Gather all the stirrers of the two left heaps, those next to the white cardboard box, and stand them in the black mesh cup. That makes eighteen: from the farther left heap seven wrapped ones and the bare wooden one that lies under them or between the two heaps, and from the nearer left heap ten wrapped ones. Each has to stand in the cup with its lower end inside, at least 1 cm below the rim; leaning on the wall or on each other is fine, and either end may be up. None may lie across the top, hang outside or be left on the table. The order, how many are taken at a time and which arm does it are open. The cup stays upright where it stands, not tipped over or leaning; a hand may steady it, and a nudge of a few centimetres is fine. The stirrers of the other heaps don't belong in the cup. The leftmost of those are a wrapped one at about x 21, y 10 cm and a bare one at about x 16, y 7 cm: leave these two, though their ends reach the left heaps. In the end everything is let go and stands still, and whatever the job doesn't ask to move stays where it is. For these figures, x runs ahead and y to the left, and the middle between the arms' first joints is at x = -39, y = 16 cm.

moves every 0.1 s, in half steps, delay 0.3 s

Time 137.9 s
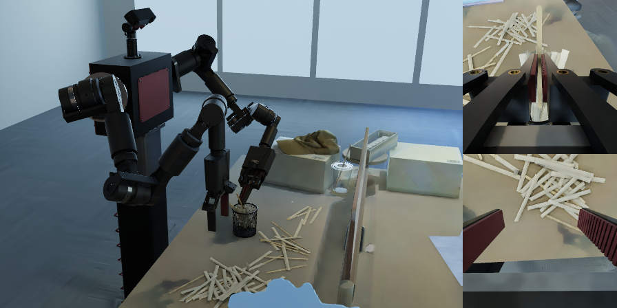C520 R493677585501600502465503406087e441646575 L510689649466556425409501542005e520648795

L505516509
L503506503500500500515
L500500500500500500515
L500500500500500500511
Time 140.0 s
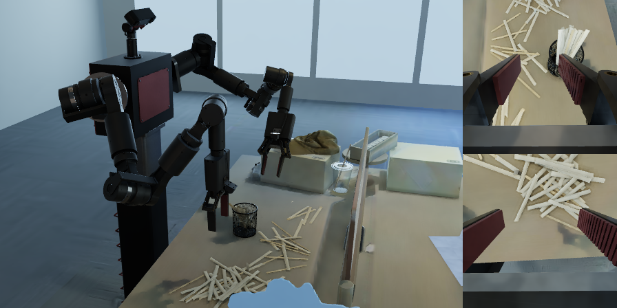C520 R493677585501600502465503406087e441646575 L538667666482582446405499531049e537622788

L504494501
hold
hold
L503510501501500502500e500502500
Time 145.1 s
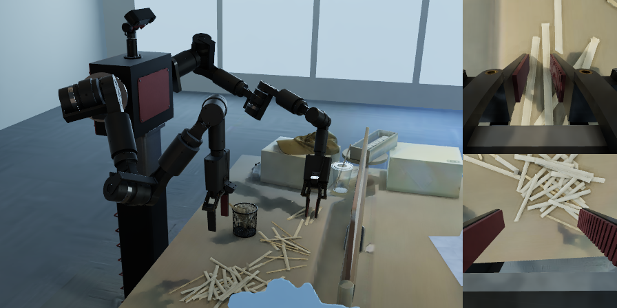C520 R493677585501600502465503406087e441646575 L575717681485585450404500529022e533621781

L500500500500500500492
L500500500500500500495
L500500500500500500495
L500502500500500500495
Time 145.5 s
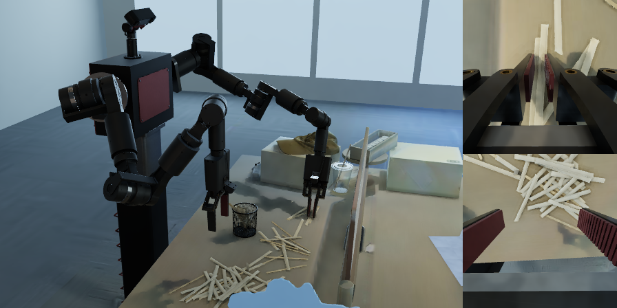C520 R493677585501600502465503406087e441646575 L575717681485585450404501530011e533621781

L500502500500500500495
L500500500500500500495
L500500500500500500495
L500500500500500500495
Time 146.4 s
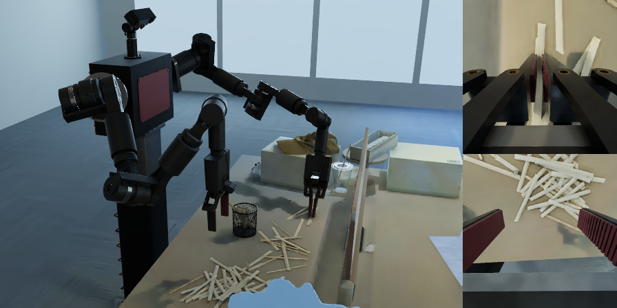C520 R493677585501600502465503406087e441646575 L575717681485585450404501529008e533621781

L501500502
Le497498492
hold
L500504500
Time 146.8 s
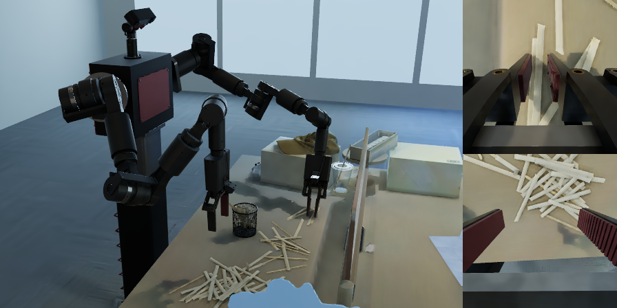C520 R493677585501600502465503406087e441646575 L576716681485585450404501529020e533621781

L500504500
L500500500
L500500500
hold
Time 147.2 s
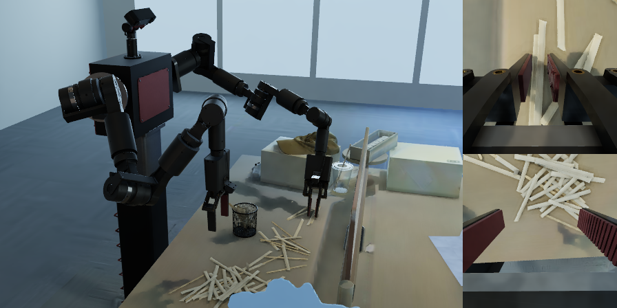C520 R493677585501600502465503406087e441646575 L576717682485585450404501529020e533621781

hold
L500502500500500500495
L500504500500500500495
L500502500500500500495
L501502497500500500493
L500502500500500500495
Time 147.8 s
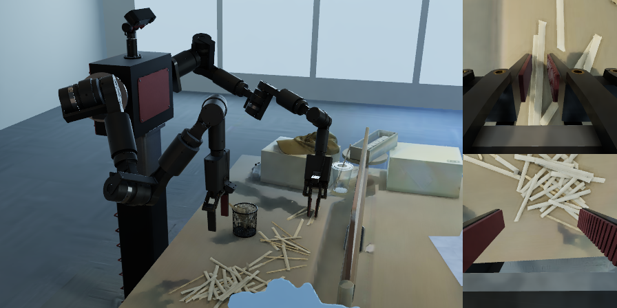C520 R493677585501600502465503406087e441646575 L576717682485585450404500529016e533621781

L500502500500500500495
L501502502500500500495
L499500498500500500495
L500502500500500500495
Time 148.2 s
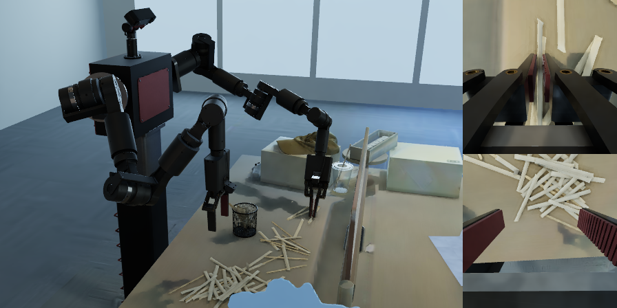C520 R493677585501600502465503406087e441646575 L576717681485585449404501529008e532620780

L500502500500500500495
L500500500500500500495
L500500500500500500506
L495482498
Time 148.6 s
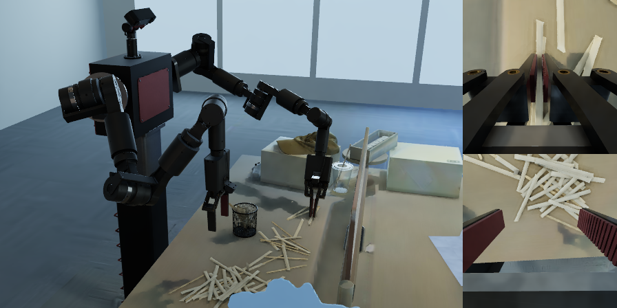C520 R493677585501600502465503406087e441646575 L576717681485585449404500529006e533621781

L492464494498498501500
L466452476487490500500
L444446460478482499500
L428450459475484496500
L427448456475482496500
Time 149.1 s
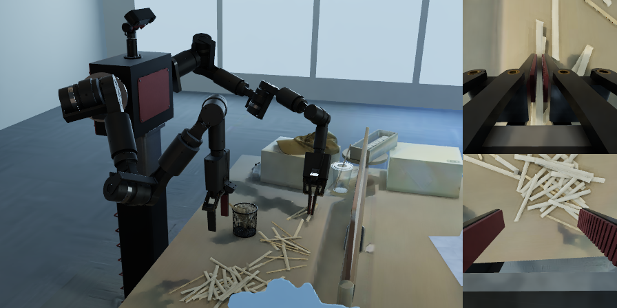C520 R493677585501600502465503406087e441646575 L572710677487583445403500523006e536622790

L424446453476482498500
L423446449476482498500
L423446449475482496500
L420446448475484494500
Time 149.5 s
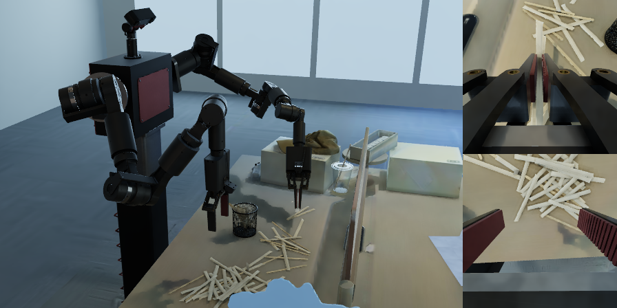C520 R493677585501600502465503406087e441646575 L557699667497571430400503507006e538629808

L422446447475482496500
L418446446474480499500
L417446444474480499500
L417448444475480500500
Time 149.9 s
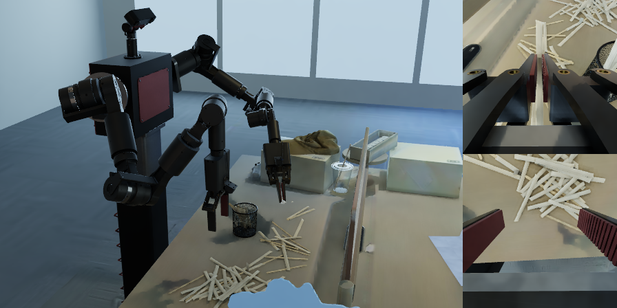C520 R493677585501600502465503406087e441646575 L541687656510557419401503490006e530640811

L420448448474486499500
L423450449471490495500
L440464462475494496500
L455478474482500496500e453520493
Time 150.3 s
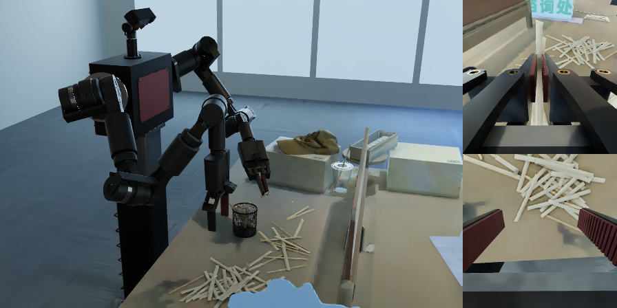C520 R493677585501600502465503406087e441646575 L527676646522542412403502477006e513656805

L478490486490500497500e489504498
L497500497
hold
hold
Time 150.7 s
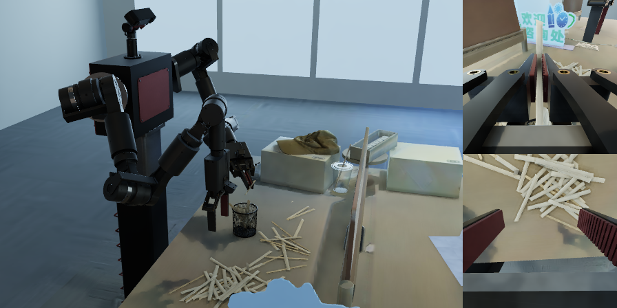C520 R493677585501600502465503406087e441646575 L516667639526525407404500473006e497665802

hold
hold
hold
hold
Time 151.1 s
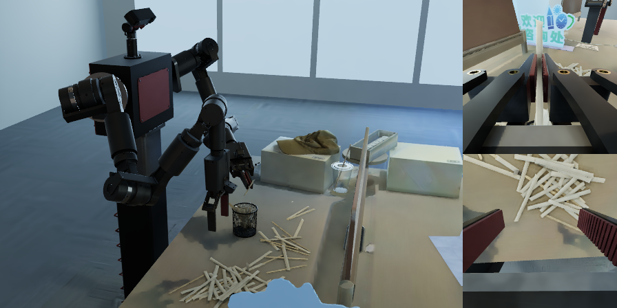C520 R493677585501600502465503406087e441646575 L516668639526525407404500473006e497665802

L498512501
L499524503
L499522503e513496506
L499522503e517494505
L501526502
L501522502
L499524503
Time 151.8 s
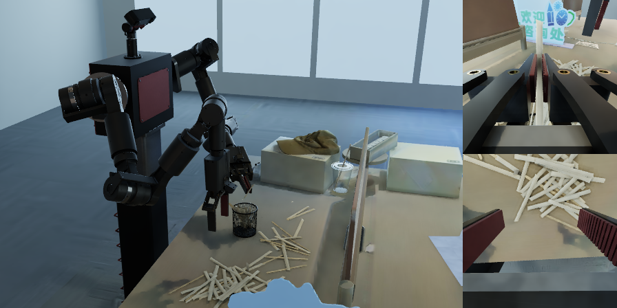C520 R493677585501600502465503406087e441646575 L515672639526526407404499473006e496665803

L499528503e505500507
L499524503e510496505
L499522504
L500524506
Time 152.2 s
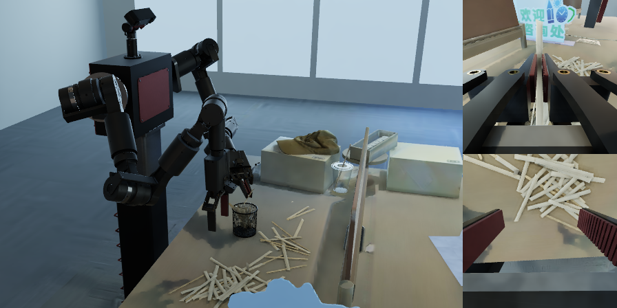C520 R493677585501600502465503406087e441646575 L515678639526526407404499473006e496665805

L499520504
L498522507
L497524510e504500511
L497522510e512498509
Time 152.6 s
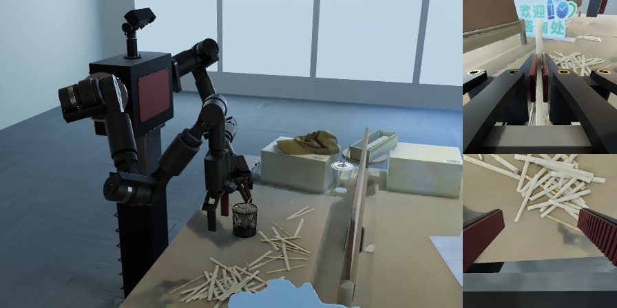C520 R493677585501600502465503406087e441646575 L515682640526526407404501473006e496666806

L498520513
L498520518
L496516514
L498508507501500502515
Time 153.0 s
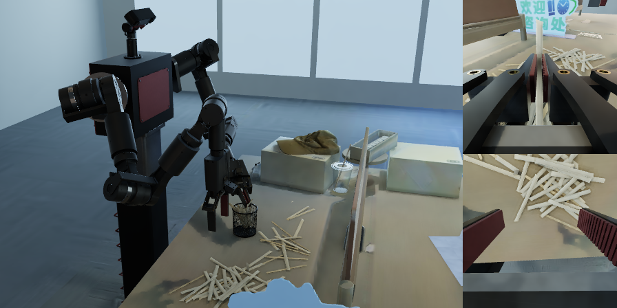C520 R493677585501600502465503406087e441646575 L514686642526525407404500473006e495666808

L501506504503500501515e509496501
L503504503502500499511
hold
hold
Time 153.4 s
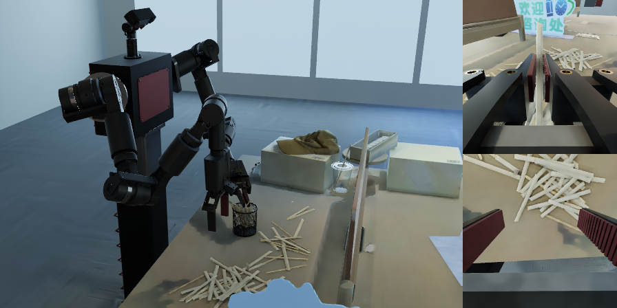C520 R493677585501600502465503406087e441646575 L514687644525526407404500474017e494667810

hold
hold
L498484507506504500500
L496464512512510498500
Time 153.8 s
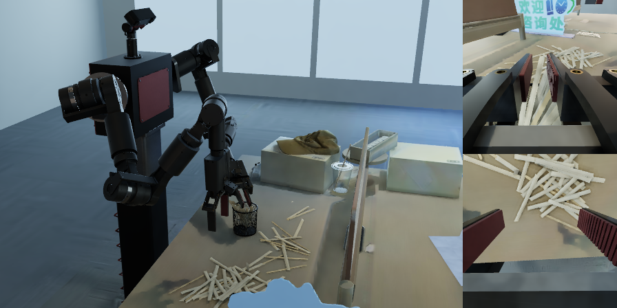C520 R493677585501600502465503406087e441646575 L514687644525526407403500474018e497666810

L507446525520518497523
L519430536526522495523
L547430543526524495516
L565438545526524495500
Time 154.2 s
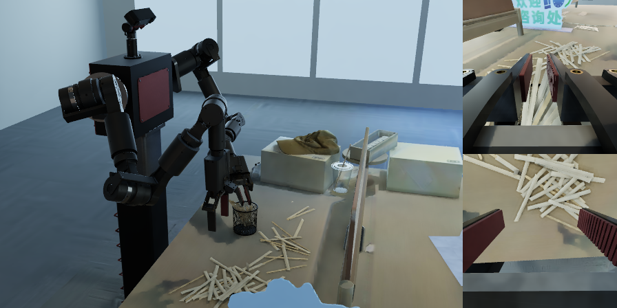C520 R493677585501600502465503406087e441646575 L513684647519535408402503481025e511656811

L576440547528522494500
L576438547528522494500
L573438544526522495500
L548456523515510499500
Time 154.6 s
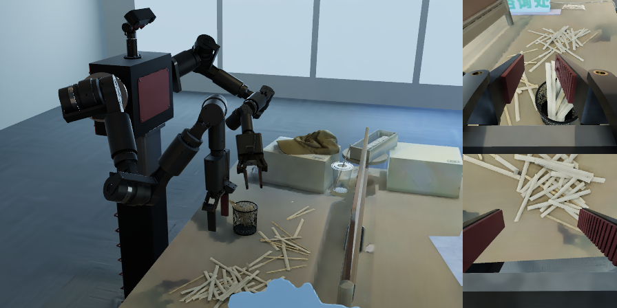C520 R493677585501600502465503406087e441646575 L523673657504554416400508501040e539624812

L548458523513508500500e506420500
L528474520510510499500e503454501
L526472514510502503500
L525474517512508498500
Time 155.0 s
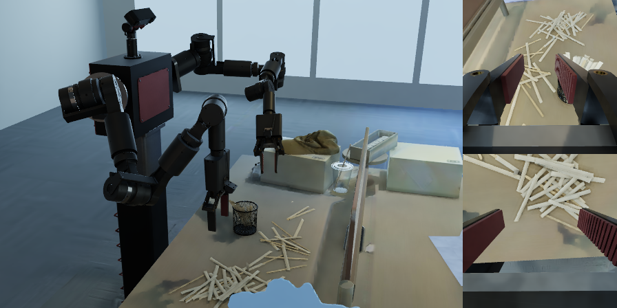C520 R493677585501600502465503406087e441646575 L533665664496565424402510514040e549595813

L516482509507504502500
L504490499
hold
hold
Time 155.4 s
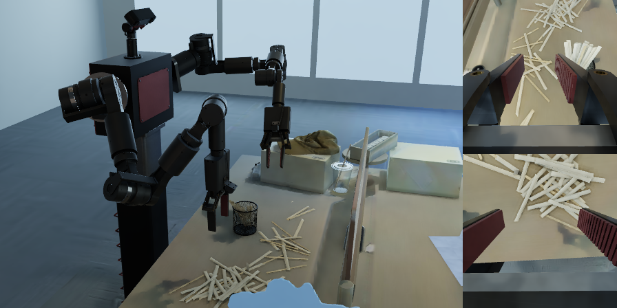C520 R493677585501600502465503406087e441646575 L540659668492571430403510520040e549587812

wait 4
L504500499499500498500e500502500
L520500491500502494500e499506492
L541502484500502489500e498514482
L558504478502502487500e496522472
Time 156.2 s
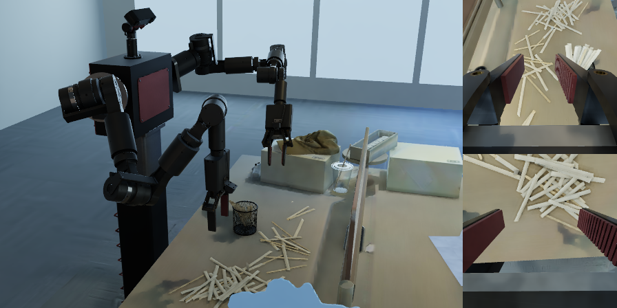C520 R493677585501600502465503406087e441646575 L540659668492571430403510521040e549588811

L570510475505504483500e493528462
L576518475507502485500e490534455
L578528481510504486500e487540452
L578542492513504489500e484544448
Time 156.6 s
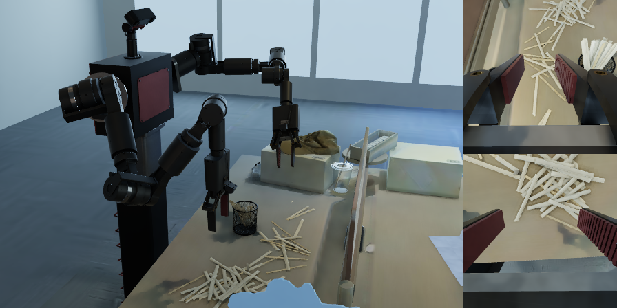C520 R493677585501600502465503406087e441646575 L552660664498572431405520524040e548591806

L570560505514504493500e480546450
L555578517518506496500e478550450
L538594531520508502500e473552448
L517604543522510507500e470552451
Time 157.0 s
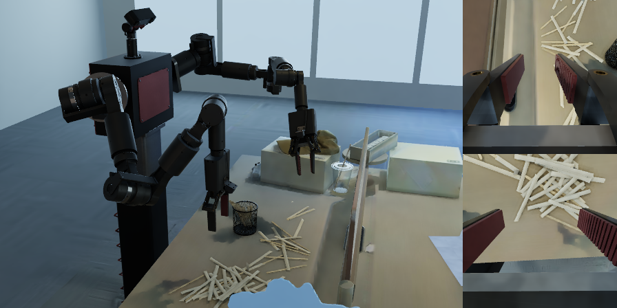C520 R493677585501600502465503406087e441646575 L569669662503578438409528530040e545600796

L497612552521510512500e469548454
L478614557520510514500e469546460
L464610561521510516500e468542464
L452598557517510517500e469536466
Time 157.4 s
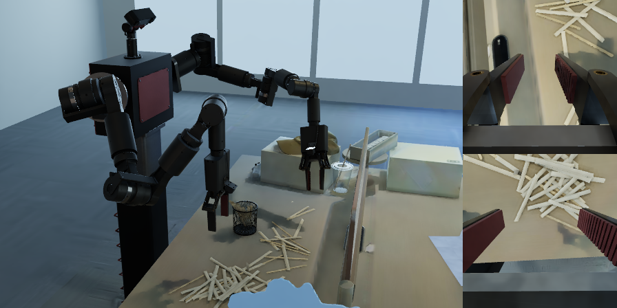C520 R493677585501600502465503406087e441646575 L575689671497587451412520542040e540610787

L451580549514510516500e474530475
L461560539511508513500e480520479
L471534521505502509500e489512493
L487512507e499508504
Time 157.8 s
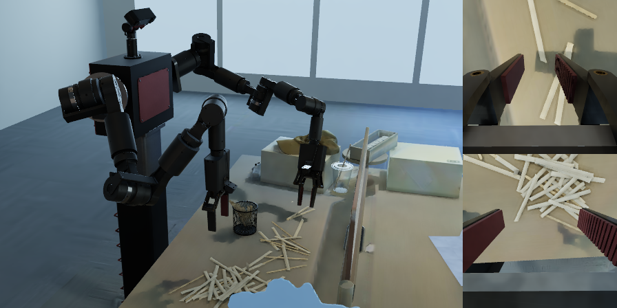C520 R493677585501600502465503406087e441646575 L567710684483592463414505551040e534617781

hold
hold
hold
hold
